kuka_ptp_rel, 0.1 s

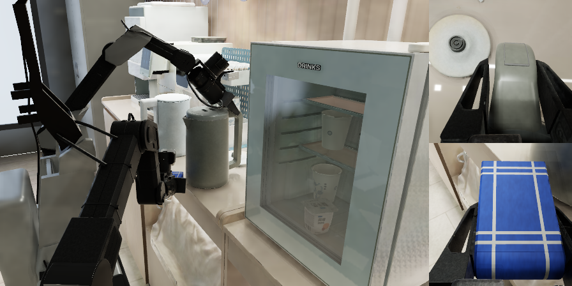R joints 59 161 -72 -66 -1 1, 313 186 27, 50 79 -35, 84 -54 0, 52. L joints -15 133 -103 18 12 -16, 540 213 224, 71 5 -70, 8 -100 1, 35. Camera -4 -720 494, 43 84 -33, 89 -45 1

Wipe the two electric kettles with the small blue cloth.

R: PTP_REL {A1 0.99, A2 -2.86, A3 3.10, A4 -0.05, A5 -0.93, A6 0.40}
R: GRIP(10.8)
L: PTP_REL {A1 -0.13, A2 -0.14, A3 -0.59, A4 0.40, A5 1.26, A6 -1.65}
L: GRIP(0.0)
